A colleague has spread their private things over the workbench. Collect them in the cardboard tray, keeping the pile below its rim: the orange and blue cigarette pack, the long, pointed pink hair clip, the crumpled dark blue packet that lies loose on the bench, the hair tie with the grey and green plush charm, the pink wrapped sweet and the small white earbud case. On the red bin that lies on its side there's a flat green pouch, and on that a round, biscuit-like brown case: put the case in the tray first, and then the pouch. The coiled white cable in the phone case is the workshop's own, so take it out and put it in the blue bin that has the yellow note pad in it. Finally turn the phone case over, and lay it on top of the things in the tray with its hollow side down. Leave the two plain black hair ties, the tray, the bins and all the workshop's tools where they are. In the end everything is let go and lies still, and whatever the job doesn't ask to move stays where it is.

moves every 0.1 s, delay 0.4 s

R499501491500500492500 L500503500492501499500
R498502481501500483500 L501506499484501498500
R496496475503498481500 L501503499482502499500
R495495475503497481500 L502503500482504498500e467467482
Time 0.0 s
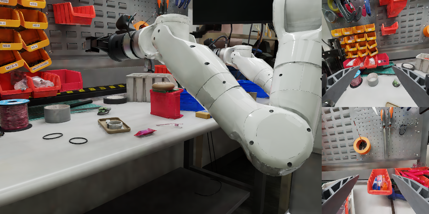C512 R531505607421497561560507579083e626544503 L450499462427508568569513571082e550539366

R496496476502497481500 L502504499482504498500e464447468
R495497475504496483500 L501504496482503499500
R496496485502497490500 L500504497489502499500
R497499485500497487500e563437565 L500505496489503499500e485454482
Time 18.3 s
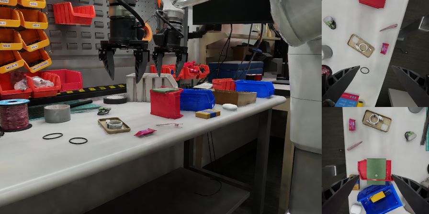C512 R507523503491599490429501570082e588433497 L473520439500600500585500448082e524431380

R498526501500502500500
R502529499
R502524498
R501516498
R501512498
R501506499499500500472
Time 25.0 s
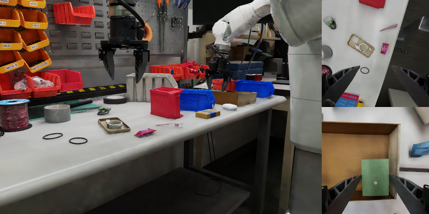C512 R570550590489599494429496571073e621446536 L473520439500600500585500448082e524431380

R502494499
R501486499
R500475500
R499470501
R498465501501500500489
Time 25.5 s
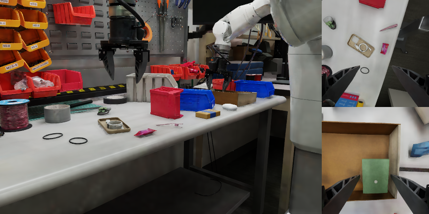C512 R570549589489599494429496571077e622446535 L473520439500600500585500448082e524431380

R498463501501500500489
R497476501501500501494
R498491501
hold
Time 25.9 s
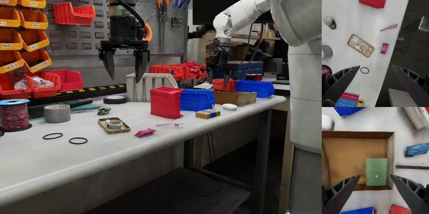C512 R571540589489599493429497571075e623442534 L473520439500600500585500448082e524431380

hold
hold
hold
R489499493499500501500e497499499
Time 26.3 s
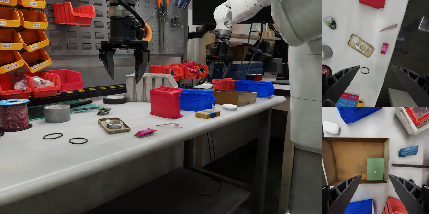C512 R570532589489599494429496571067e624439532 L473520439500600500585500448082e524431380

R462495474498500505500e491493493
R429490444497499509500e485484484
R412486413497498510500e480476475
R414488388496498507500e477472466
R433496372496498502500e476472460
R463508369499498496500e477474456
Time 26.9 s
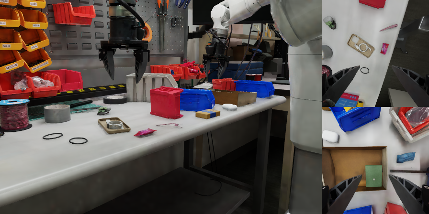C512 R560531583484598493431494572067e621437530 L473520439500600500585500448082e524431380

R496519378502499490500e480476454
R524527397505499486500e483481455
R540528423508498484500e486486460
R542524449508498486500e490491468
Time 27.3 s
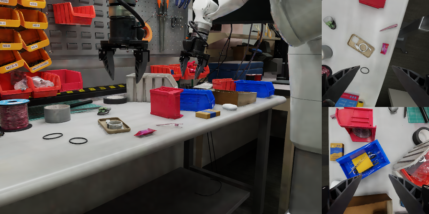C512 R531528545475596489432491573067e613429519 L473520439500600500585500448082e524431380

R529514472505499492500e495495480
R513505490502499497500e499498492
R502501497
hold
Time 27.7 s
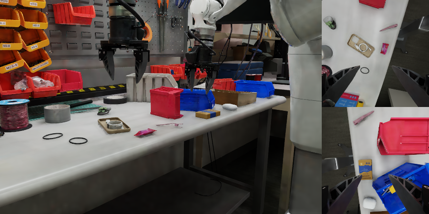C512 R538538502495600497432499573067e606420500 L473520439500600500585500448082e524431380

hold
hold
hold
hold
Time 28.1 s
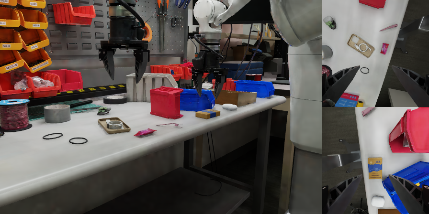C512 R543541497500600500431500573067e604420496 L473520439500600500585500448082e524431380

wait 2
R500515500502499498500
R501530501504498496500
R502526500503499496500
R501521500
R499523502
R501521501
R502515501
R500507502500500500469
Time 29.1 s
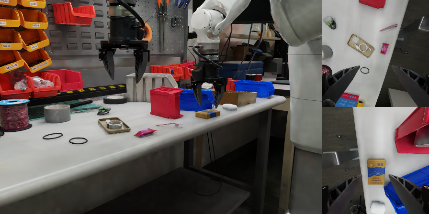C512 R543550497503600504430500571067e598423495 L473520439500600500585500448082e524431380

R501503502500500500469
R500500502500501500482
R500500502500501500488
R500500502500501500488
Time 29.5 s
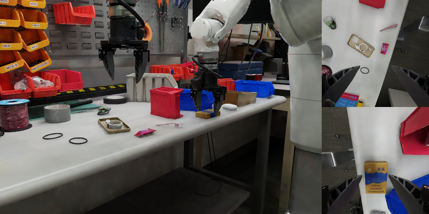C512 R543557497504600504430500571061e595426496 L473520439500600500585500448082e524431380

R500500502500500500488
R500492501
R500485501
R499473501
R499465500
R497476500
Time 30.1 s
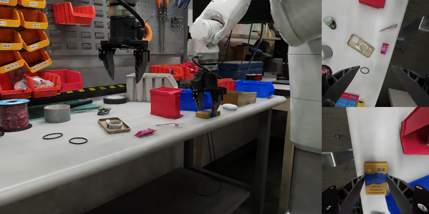C512 R544557497504600503430500571049e595426497 L473520439500600500585500448082e524431380

R497491500
hold
hold
R500479499
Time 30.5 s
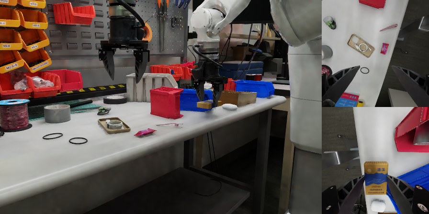C512 R544548497505600503430501571049e599422495 L473520439500600500585500448082e524431380

R500459499
R501459513
R507469525
R513484533
R514495534
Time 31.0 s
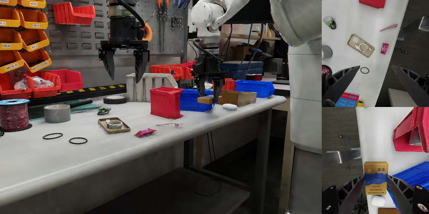C512 R545541497505600503430501571049e602420494 L473520439500600500585500448082e524431380

R514500529
R514500529
R515500532
R515500530
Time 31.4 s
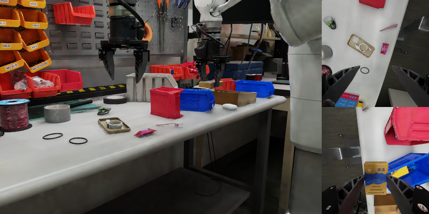C512 R548531507503600504429500571049e611416495 L473520439500600500585500448082e524431380

R515499529
R515499532
R513500530
R513500530500502500490
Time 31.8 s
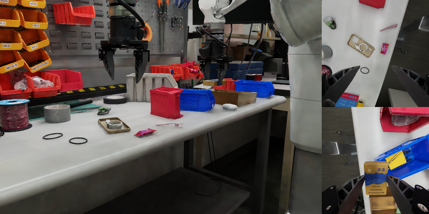C512 R553531519503600504429500571049e615416500 L473520439500600500585500448082e524431380

R515500532
R514499531
R513499530
R514500532
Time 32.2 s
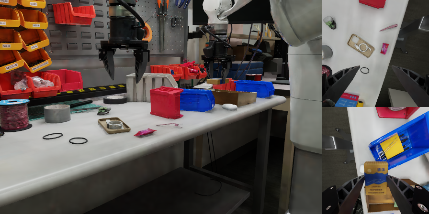C512 R559531531504600503430500571049e619417504 L473520439500600500585500448082e524431380

R514500530
R514500530
R514500533
R514500531
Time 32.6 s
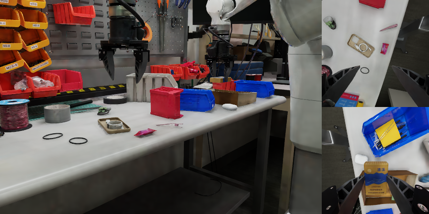C512 R564530544504600503430500571049e622418509 L473520439500600500585500448082e524431380

R513508528
R513515528
R510514521
R505521510
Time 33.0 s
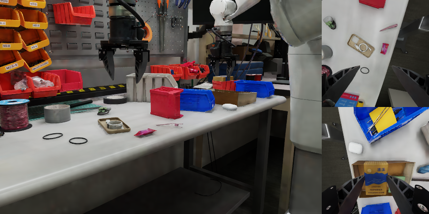C512 R570530556504600503430500571049e624421513 L473520439500600500585500448082e524431380

R500531503
R503534498
R503534498
R501536499
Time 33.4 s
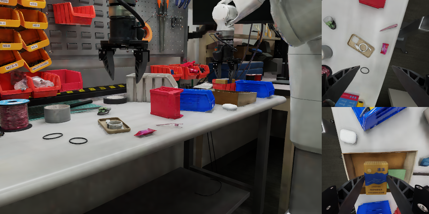C512 R574535565503600504430500572049e624424518 L473520439500600500585500448082e524431380

R501524498
R501515497
R499512500
R500509499500500500514
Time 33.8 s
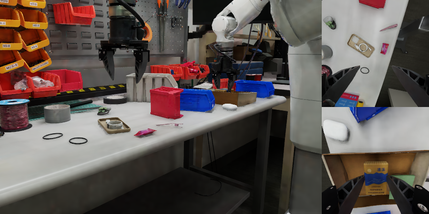C512 R574548566503600504431499572049e621428522 L473520439500600500585500448082e524431380

R500503499500500500509
R499500499500500500506
hold
hold
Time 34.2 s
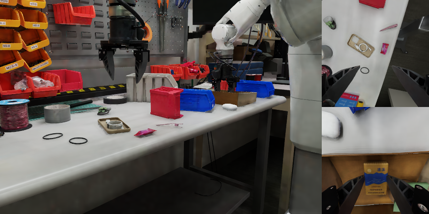C512 R575555566504600504431500572050e619431524 L473520439500600500585500448082e524431380

hold
R500492500
R500483500
R499473501
R499467502
R499462503501500501506
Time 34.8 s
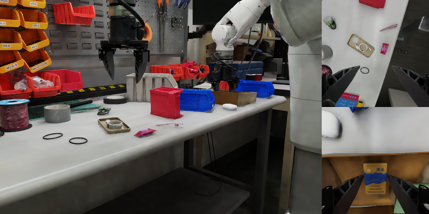C512 R575555565504600503431500572058e619431524 L473520439500600500585500448082e524431380

R499460503501500501506
R500475503
R499491503
hold
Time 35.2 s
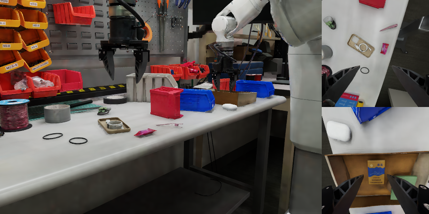C512 R575544565504600503430501572059e622427521 L473520439500600500585500448082e524431380

hold
hold
R500500504501500500500e499500500
R496500514504498501500e498501501
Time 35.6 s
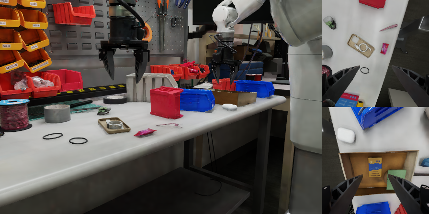C512 R574536565503600504430500572063e624424518 L473520439500600500585500448082e524431380

R491499528508494503500e498503503
R486497540512491504500e497504504
R481494550515490505500e496506506
R474491557517487506500e495508507
R468487560519484507500e495509508
R463482560520481507500e495510509
R458478556520479507500e495511509
